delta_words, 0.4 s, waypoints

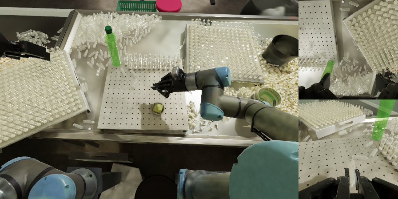R 33 606 361, -79 58 22, 27 0 96, 13. L -347 336 304, 3 88 48, -100 2 4, 87. Camera 747, 1 90 43, 100 -1 0

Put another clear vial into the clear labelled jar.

R right 148 up 33 near 15 tipnear 3 tipright 13 close 12 L open 1
